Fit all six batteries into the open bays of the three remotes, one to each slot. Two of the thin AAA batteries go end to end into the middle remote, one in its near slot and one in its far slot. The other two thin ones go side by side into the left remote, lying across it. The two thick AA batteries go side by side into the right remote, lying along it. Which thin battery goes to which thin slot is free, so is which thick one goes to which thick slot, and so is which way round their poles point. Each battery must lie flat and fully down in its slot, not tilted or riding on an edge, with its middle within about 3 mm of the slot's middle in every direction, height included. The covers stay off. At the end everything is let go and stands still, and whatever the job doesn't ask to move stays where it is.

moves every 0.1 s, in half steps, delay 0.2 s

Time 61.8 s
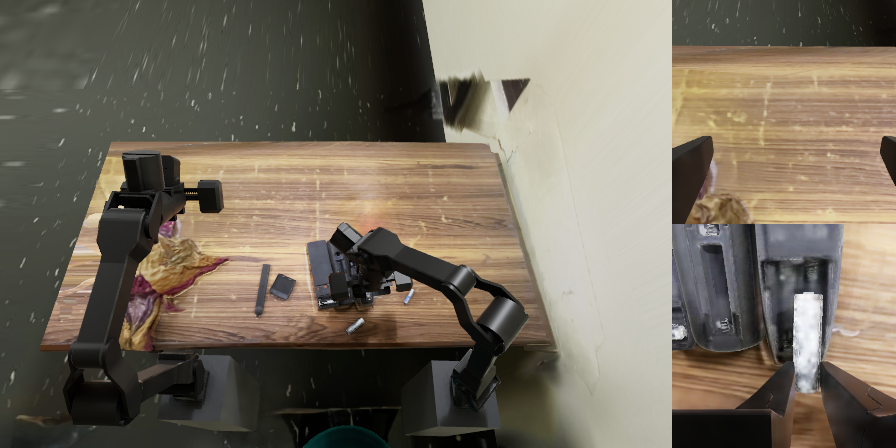C560 R521734333500600500599500514010 L423675372504565576600497498086

R508514507500492500490
R508524508500492500490
R506530507500494500490
R503522503
R500514502
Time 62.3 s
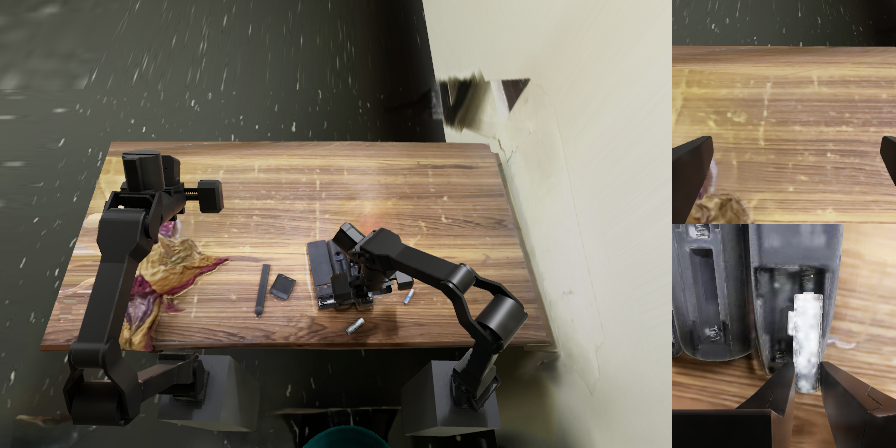C560 R522738334500600500598500519010 L423675372504565576600497498086

R500506502
hold
hold
hold
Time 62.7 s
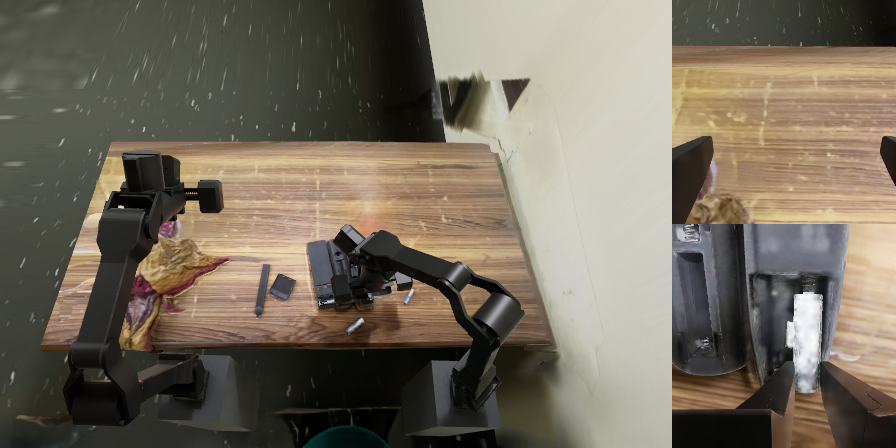C560 R522740334500600500598500519010 L423675372504565576600497498086

R500500498498500500514
R502498498498500498511
R500486500500502500510
R500476500502504500500
R500482500
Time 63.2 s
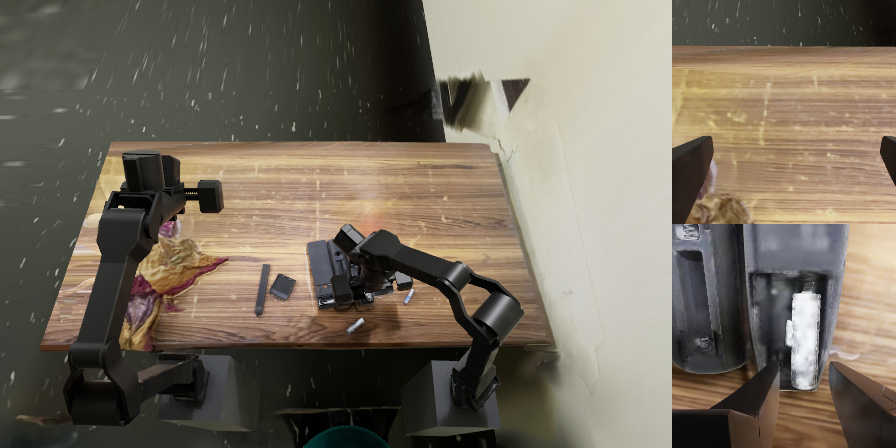C560 R522739334500600499598500519018 L423675372504565576600497498086

R500494500
hold
hold
R502504498500500500481
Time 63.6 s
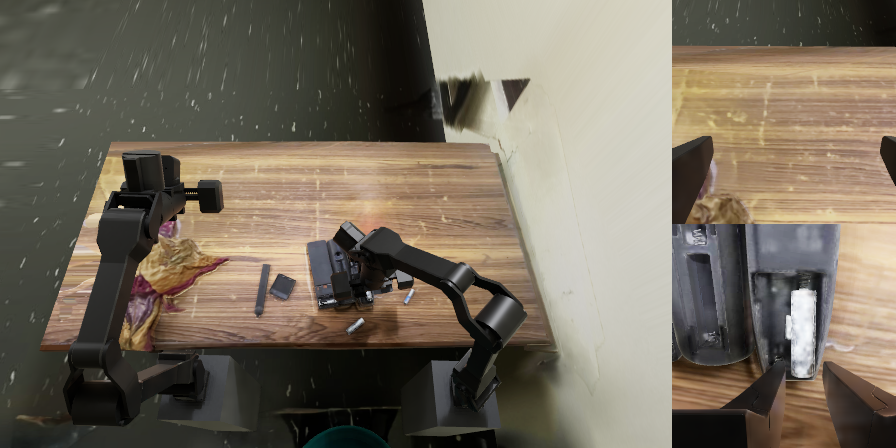C560 R522736334500600500598500518019 L423675372504565576600497498086

R502508498500500500481
R502514498500500500493
R502518500
R502520500
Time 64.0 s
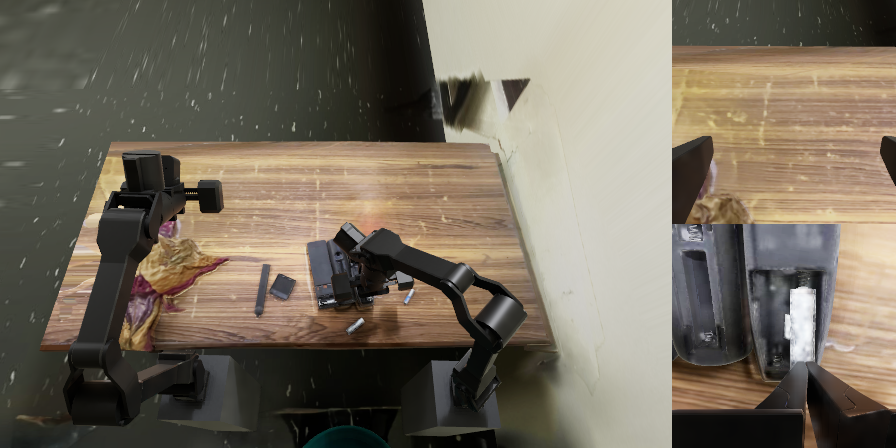C560 R522738334500600500598500518000 L423675372504565576600497498086

R503518497
R504516499
R503512505
R504512507
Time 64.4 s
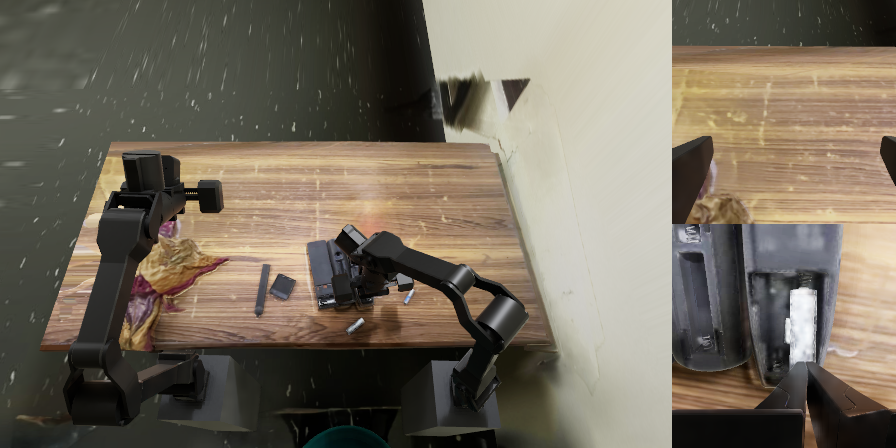C560 R522739334499600502598501518000 L423675372504565576600497498086

R502510508
R501506506
hold
hold
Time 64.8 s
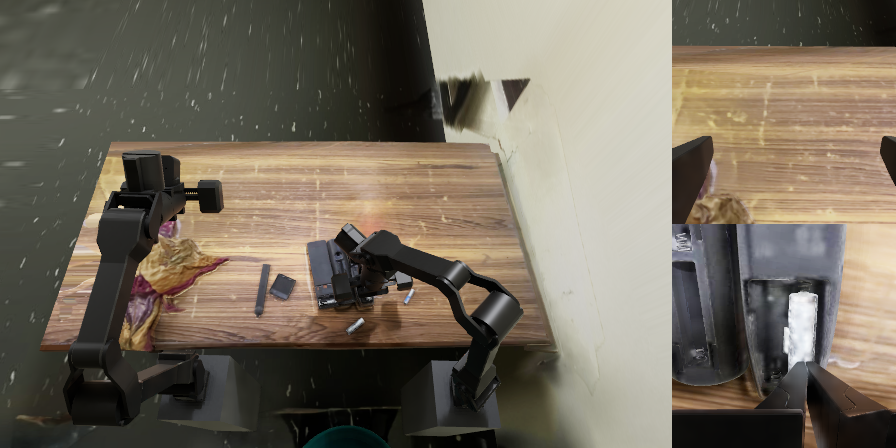C560 R522741335500600500598500518000 L423675372504565576600497498086

hold
R500498500
R500494498
R504482501500496500500
R509472502502490500500
R530472514509466502500
